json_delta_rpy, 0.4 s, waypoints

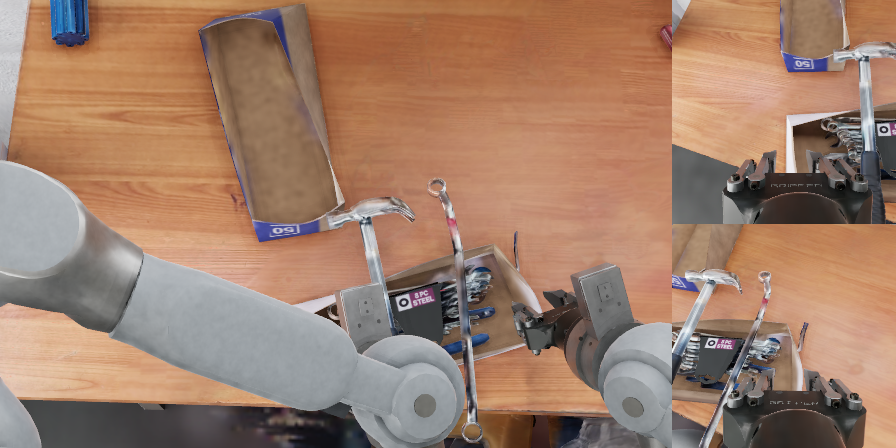R 425 -225 105, 47 19 -86, 36 -93 -1, 36. L 362 24 108, 33 30 -90, 29 -94 -20, 37. Camera 113 -12 1240, 33 1 -94, 3 -100 0

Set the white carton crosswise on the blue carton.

{"right": {"position": {"x": 1.6, "y": 1.4, "z": -2.3}, "rotation": {"roll": -0.4, "pitch": 0.4, "yaw": 0.1}}, "left": {"position": {"x": -5.9, "y": -11.1, "z": -2.9}, "rotation": {"roll": 0.1, "pitch": 0.5, "yaw": 0.9}, "grip": 0.35}}
